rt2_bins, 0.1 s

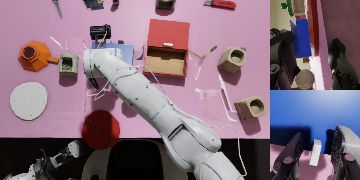R 481 103 84, 31 5 -95, 12 -99 -1, 38. L 167 208 11, 56 -82 -13, -8 11 -99, 38. Camera 229 3 925, 17 0 -98, 2 -100 0

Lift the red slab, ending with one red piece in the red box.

0 128 128 126 128 129 128 174 128 128 128 128 128 128 171
